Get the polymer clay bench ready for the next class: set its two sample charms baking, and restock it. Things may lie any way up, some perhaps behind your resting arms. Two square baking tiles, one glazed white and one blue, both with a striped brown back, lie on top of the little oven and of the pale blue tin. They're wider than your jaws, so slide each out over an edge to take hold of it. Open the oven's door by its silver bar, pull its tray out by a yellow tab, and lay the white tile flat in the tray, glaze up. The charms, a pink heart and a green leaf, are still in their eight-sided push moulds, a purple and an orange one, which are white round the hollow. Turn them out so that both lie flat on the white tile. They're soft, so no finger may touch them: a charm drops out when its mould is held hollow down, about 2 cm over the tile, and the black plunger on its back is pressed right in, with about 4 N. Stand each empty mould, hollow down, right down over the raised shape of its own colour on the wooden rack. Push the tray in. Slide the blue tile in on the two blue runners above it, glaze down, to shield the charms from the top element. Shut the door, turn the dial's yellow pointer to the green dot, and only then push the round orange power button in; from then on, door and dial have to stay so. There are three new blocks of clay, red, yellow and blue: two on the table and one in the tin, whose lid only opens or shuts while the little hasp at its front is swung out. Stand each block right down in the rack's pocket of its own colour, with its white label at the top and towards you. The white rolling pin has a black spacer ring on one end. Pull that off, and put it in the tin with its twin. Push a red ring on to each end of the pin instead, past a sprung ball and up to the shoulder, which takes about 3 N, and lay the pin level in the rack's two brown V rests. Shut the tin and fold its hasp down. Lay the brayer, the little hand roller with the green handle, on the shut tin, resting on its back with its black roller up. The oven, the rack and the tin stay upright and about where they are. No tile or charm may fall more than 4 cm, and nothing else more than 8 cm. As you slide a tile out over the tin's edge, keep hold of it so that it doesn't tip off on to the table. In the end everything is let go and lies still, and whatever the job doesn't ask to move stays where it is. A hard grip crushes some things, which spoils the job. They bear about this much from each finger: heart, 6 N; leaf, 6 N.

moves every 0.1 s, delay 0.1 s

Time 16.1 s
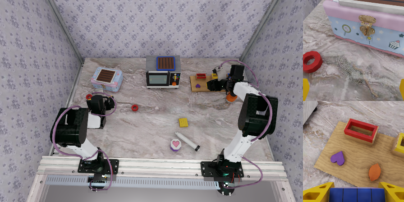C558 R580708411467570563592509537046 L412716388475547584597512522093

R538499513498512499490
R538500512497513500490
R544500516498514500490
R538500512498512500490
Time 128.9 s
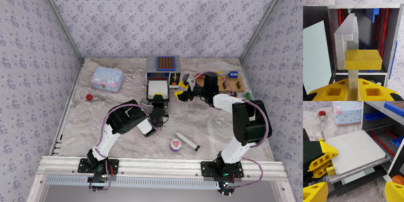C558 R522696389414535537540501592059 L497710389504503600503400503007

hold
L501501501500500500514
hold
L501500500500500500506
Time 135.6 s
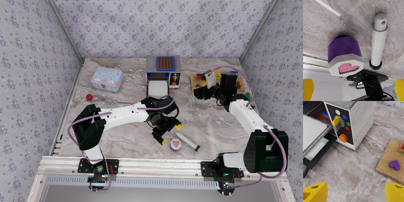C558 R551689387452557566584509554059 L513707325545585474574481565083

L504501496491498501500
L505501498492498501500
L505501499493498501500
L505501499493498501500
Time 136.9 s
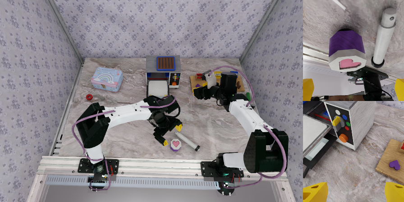C558 R551689387452557566584509554060 L514708323544584468572489568083

L510519490498497503500
L510525488497499504500
L508523489498501503500
L507519491500502502500
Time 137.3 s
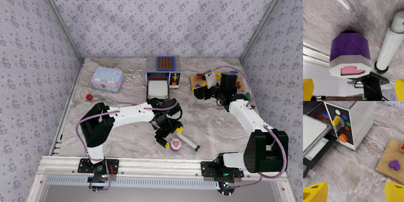C558 R551689387452557566584509554060 L515713320540585464571497571083

L507515493501503501500
L507515493501504501500
L507514494501504501500
L507508496502503499500
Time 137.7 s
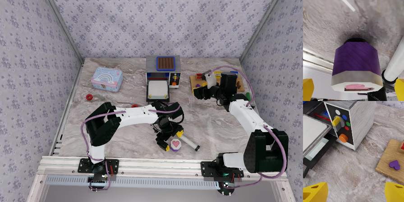C558 R551689387452557566584509554060 L516718318535585461572502569083

L509505497502504498500
L510505497503504498500
L510507496502504499500
L509507495502504499500
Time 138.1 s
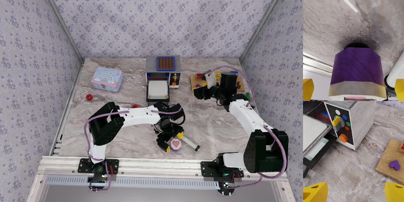C558 R551689387452557566584509554060 L517720317533586460573503569083

L508504497503503498500
L507502499503503497500
L507500499503502497500
L506501499503502497500
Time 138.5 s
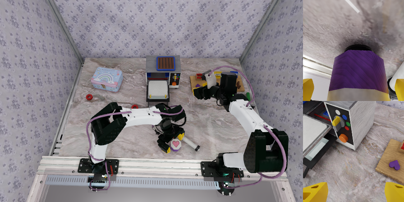C558 R551689387452557566584509554060 L517720317533586460573503568083

L506501499503502497500
L506501499503502497500
L505501499503502498500
L503501500502502499500
L500502501
L499502502
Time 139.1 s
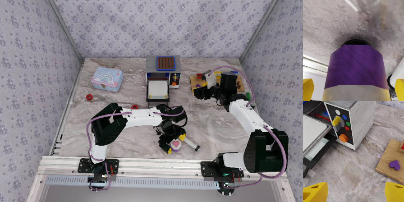C558 R551689387452557566584509554060 L519720316534585460574501567083

L499502502
L499502502
L499501501
hold
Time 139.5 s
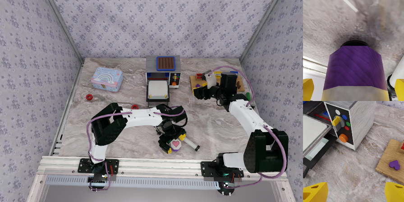C558 R551689387452557566584509554060 L519721317534586461575501566083

hold
hold
R497501495495496505500 L500500500500499500479
R493503490490492510500 L500500500500499500479
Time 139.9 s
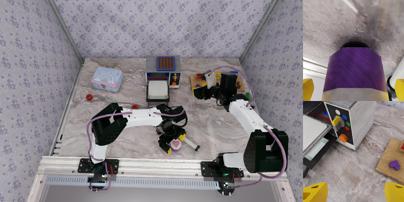C558 R551689387450557565583511554060 L519721317534586461575501566068

R490502487487489515506 L500500500500500500466
R487497484485488517506 L499499500500500500477
R486489485486488518506 L500499500500499500489
R487484486487489519500 L500499501500499499489
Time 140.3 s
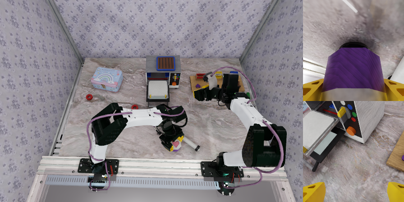C558 R550691384438557554576528558067 L519721317534586461575500566052

R489484486487491519500 L498488502503500497489
R491484486486492519500 L495476503507501495490
R491483486486493518505 L494468507513503494490
R491481486487493518505 L493460511518504494490
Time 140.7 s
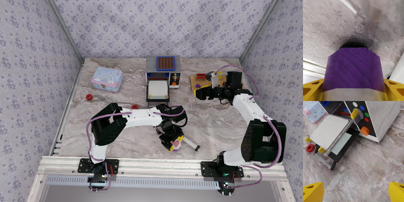C558 R549689382427551545568545558071 L518717319536587467575494566052

R489481485487493519506 L494465514522506497490
R488481484487493520500 L494474515524508501490
R482479481487492521505 L495479517526508504490
R477476478487491523500 L496478520528508504490
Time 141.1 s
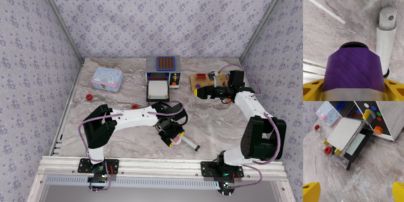C558 R546686379418542538557560556077 L518712323534593484579481558052

R473478472486491522500 L499475523529508503490
R471482466486491521500 L501472525530508502490
R469485460486490519505 L501470526531508501490
R469482458489489517505 L501469526531508501490
